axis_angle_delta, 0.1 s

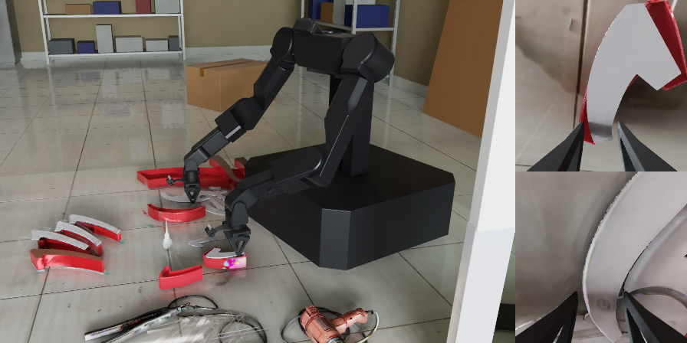R 408 -515 18, 0 0 -100, -35 -94 0, 46. L 498 45 57, -1 0 -100, -14 -99 1, 34. Base. Camera 1226 1382 892, -49 -80 -34, -86 52 0

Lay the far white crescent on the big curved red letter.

right position: 0.0 0.0 0.0; gripper: 0.1
left position: -0.1 -0.3 0.3; rotation: -0.61 0.18 0.77 0.2; gripper: 3.9
base: 0.0 0.0 0.0
